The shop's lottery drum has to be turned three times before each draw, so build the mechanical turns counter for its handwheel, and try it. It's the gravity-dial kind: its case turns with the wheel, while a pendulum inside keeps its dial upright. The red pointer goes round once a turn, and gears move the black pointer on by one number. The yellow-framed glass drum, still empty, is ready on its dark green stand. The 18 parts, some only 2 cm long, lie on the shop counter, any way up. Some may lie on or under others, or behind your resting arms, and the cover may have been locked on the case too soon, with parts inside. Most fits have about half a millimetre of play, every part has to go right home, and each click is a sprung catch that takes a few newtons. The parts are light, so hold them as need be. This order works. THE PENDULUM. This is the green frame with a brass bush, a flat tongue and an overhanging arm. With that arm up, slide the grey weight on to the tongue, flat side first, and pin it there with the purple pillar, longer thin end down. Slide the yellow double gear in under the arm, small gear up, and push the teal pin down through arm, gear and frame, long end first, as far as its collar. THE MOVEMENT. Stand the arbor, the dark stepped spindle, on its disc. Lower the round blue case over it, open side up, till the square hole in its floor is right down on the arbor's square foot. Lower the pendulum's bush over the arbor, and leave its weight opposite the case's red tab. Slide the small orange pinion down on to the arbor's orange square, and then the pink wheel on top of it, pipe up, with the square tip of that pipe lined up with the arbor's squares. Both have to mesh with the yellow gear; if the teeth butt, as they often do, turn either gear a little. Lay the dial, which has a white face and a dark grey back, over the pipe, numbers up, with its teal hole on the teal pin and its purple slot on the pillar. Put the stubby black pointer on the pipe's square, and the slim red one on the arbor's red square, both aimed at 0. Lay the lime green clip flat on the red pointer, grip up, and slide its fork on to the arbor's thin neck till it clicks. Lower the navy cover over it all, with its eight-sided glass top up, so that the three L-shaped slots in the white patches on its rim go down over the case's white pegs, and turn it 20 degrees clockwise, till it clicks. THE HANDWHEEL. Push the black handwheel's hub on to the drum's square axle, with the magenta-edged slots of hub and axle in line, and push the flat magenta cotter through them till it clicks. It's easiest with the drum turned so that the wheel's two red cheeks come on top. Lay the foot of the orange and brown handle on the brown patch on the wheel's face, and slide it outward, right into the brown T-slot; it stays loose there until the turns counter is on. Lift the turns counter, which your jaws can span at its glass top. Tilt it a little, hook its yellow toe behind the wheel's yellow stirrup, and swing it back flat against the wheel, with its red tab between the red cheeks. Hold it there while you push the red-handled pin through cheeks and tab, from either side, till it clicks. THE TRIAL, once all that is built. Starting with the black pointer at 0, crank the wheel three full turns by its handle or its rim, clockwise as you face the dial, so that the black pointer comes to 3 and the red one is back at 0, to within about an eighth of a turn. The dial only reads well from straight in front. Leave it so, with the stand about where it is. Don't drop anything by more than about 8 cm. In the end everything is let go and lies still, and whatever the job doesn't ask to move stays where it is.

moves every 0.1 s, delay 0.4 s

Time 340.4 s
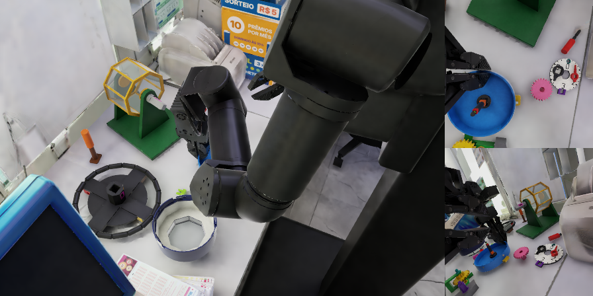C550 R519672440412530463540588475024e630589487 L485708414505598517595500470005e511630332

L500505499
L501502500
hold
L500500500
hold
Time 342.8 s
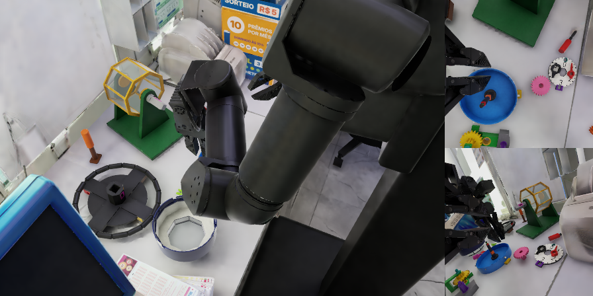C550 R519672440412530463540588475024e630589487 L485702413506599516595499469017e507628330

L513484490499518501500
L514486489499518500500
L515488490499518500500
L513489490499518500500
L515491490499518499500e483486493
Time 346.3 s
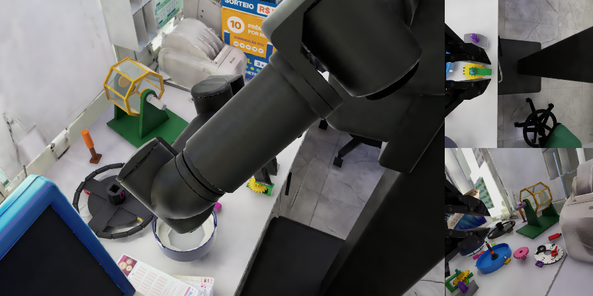C550 R519672440412530463540588475024e630589487 L531698388531594485456500410029e483611321

L502506499
L503507498
L502505499499501500500
L502505499
L502506499
L503507498
L503506498
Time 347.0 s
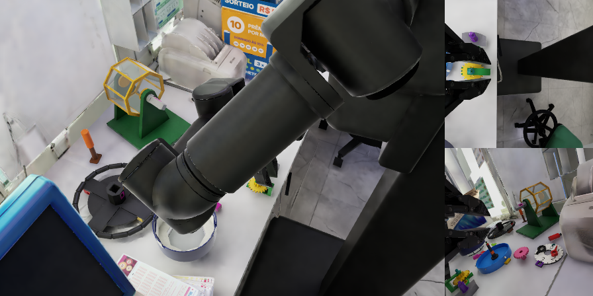C550 R519672440412530463540588475024e630589487 L531700387531594485456500410029e484612321

L502505498
L502506499
L503507499
L503505499
L502505498
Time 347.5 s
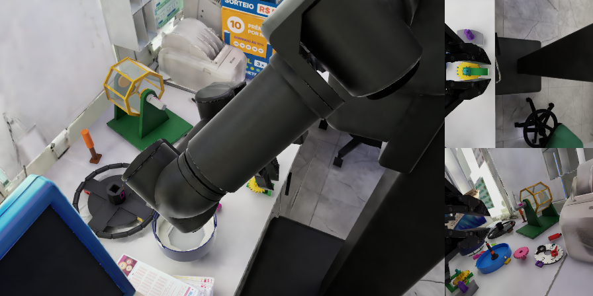C550 R519672440412530463540588475024e630589487 L532703387531594485455500411029e484613322

L502507498500501501500
L503507498
L504505499
L501503499500500500478
L500501500500500500478
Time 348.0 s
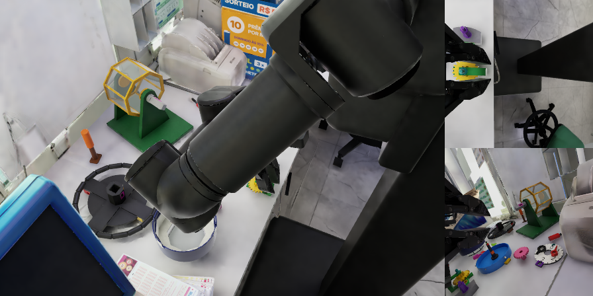C550 R519672440412530463540588475024e630589487 L533705386531594485455500411029e485613322

L500500500500500500485
L500500500500500500493
L500500500500500500493
L500500500500500500492
hold
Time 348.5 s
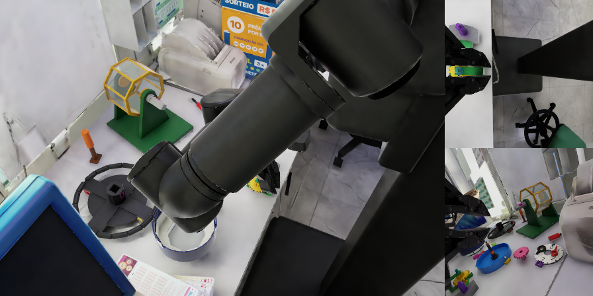C550 R519672440412530463540588475024e630589487 L534708386530594484454500411016e486614323

hold
hold
hold
L497480501500499500490
L494459503
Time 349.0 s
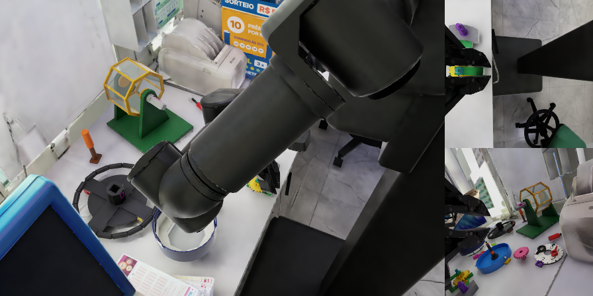C550 R519672440412530463540588475024e630589487 L534708386530594484454500411016e485614322

L479456513501496500490
L466463519502493500490
L455468522502492502490
L453470523501492502490
L461477520501493501490
L471485514501495501490
L480490509501497501490
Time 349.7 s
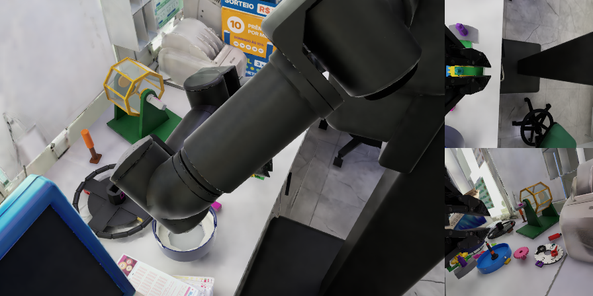C550 R519672440412530463540588475024e630589487 L526691389532594485461499408016e481609320

L484492508
L487493506500498501490
L492499505
L497504504
L499506502
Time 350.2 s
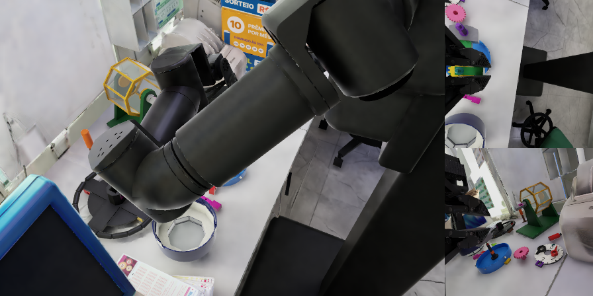C550 R519672440412530463540588475024e630589487 L511683396532594489469500405016e477604321

L500506501
L499506502
L500506502
L500503501e497497501
Le497496500
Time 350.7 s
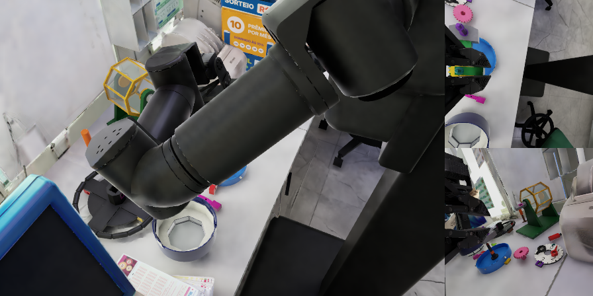C550 R519672440412530463540588475024e630589487 L508684397532594489471499404016e476604322

L498498502
L499498502
L500499502
hold
hold
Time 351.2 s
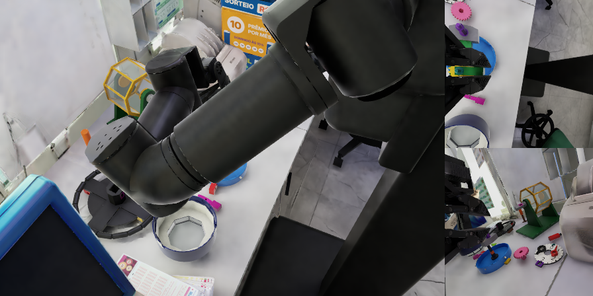C550 R519672440412530463540588475024e630589487 L508686397532594489470499404016e476603323

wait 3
L500500500501499499490
L499501500
L499505499
L500507499
L501508499
L501509499
L501506499
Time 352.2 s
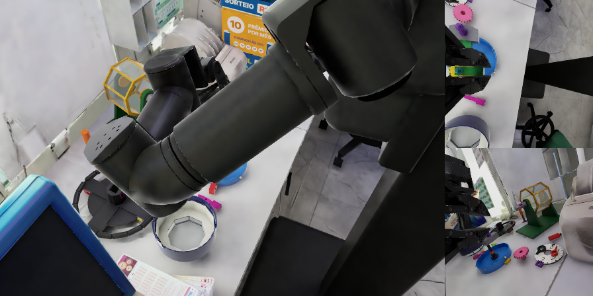C550 R519672440412530463540588475024e630589487 L508686398532594490471500404016e476603322

L502506499
L502507499
L502506498
L501506498
L501508499
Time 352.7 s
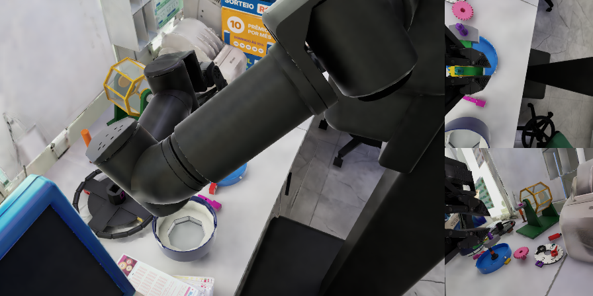C550 R519672440412530463540588475024e630589487 L508689398532594491471500404016e476604323

L501506499
L502506499
L501507499
L502506498
L502506499
